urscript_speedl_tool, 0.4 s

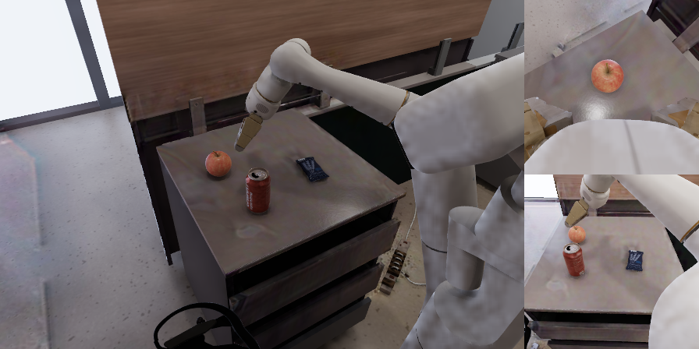R -63 518 843, -55 83 13, 12 -8 99, 169. Camera 676, 0 63 78, 100 0 0

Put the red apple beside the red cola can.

speedl(in_tool([0.019, -0.002, 0.081, 0.00, 0.00, 0.00]), a=5)
rq_move(0)
